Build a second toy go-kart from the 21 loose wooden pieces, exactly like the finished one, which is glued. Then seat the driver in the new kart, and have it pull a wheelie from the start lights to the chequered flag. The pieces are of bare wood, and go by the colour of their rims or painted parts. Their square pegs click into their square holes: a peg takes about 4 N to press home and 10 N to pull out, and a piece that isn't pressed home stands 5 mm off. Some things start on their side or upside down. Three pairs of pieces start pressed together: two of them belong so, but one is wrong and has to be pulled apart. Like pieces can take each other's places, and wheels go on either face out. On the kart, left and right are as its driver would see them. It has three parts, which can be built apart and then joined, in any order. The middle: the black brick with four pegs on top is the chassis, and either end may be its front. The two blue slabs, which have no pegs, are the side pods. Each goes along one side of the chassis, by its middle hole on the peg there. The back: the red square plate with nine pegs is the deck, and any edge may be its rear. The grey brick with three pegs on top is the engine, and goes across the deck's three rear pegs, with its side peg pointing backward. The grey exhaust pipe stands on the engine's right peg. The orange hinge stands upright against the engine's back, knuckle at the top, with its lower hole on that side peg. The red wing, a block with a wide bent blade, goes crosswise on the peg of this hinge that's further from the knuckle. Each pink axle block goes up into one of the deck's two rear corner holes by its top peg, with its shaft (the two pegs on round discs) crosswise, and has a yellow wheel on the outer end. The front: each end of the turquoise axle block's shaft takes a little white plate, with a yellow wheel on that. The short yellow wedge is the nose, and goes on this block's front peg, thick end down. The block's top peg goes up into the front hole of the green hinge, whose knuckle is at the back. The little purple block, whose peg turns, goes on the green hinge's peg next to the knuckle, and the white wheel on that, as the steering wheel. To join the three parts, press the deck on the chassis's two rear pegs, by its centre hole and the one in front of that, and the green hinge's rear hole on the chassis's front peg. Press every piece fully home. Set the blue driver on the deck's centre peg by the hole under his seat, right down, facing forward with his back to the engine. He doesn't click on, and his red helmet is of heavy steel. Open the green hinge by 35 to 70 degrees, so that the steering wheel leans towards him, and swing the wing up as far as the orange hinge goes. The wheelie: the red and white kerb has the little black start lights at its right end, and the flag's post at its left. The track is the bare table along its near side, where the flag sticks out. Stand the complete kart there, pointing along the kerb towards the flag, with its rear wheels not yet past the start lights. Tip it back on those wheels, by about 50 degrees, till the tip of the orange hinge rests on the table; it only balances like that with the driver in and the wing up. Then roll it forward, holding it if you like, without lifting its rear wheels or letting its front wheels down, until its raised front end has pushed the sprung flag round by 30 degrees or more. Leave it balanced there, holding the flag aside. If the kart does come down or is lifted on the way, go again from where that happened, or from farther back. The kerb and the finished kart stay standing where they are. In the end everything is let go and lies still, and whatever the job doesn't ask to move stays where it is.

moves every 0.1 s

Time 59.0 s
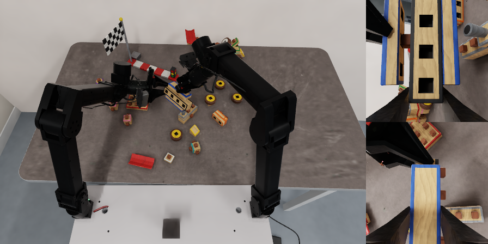C558 R497668389446583512566533567031 L486676399594529520476594476031

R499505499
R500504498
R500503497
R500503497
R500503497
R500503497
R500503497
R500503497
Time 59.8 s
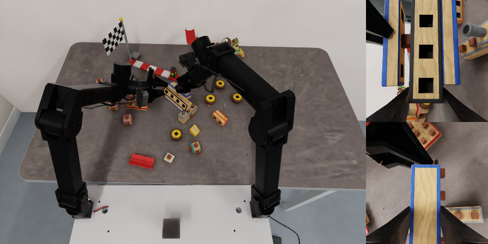C558 R497669389446584512566533567031 L486676399593530520476594475031

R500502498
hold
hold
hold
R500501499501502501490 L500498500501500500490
